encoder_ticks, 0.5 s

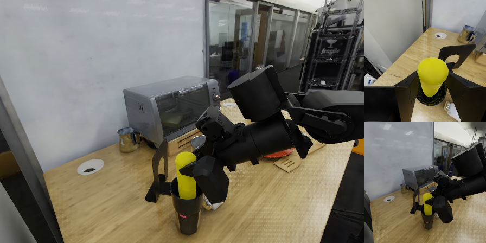R joints 32 107 92 -18 0 1, 469 290 190, 72 44 -54, 51 -86 -1, 36. Camera 246 482 423, 71 -57 -42, -64 -77 -3
2410,3266,3095,1848,2051,2060,36

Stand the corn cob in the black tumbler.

2410,3271,3054,1894,2050,2061,0
